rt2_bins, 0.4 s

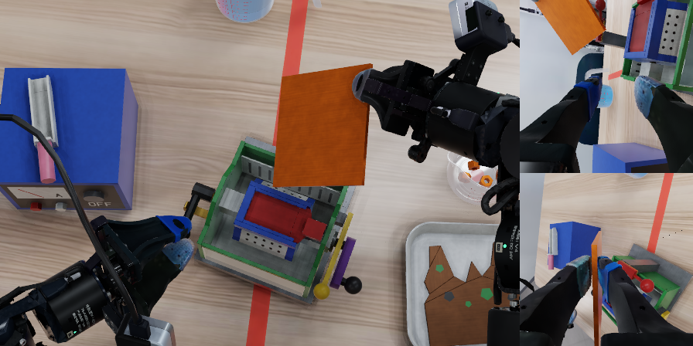R 392 -71 225, 45 69 -56, 18 -69 -70, 4. L 250 77 143, 67 -70 -24, -39 -5 -92, 28. Camera 57 -20 913, 33 4 -94, 13 -99 0

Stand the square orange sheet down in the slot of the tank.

0 124 137 131 106 118 159 255 133 146 87 160 140 134 177
